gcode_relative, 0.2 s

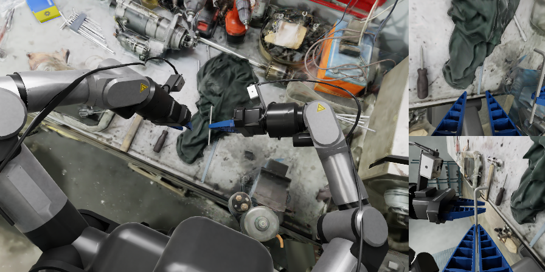R 387 90 189, -31 87 -39, 13 -37 -92, 4. L 363 168 145, 11 -42 -90, 20 -88 44, 30. Camera 141 10 996, 25 11 -96, 40 -92 0

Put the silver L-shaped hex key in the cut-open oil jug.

T1 G91 G1 X0.0 Y0.0 Z0.0 A0.0 B0.0 C0.0 S0.0
T2 G91 G1 X21.2 Y-20.1 Z46.5 A-10.2 B-2.4 C4.5 S29.9
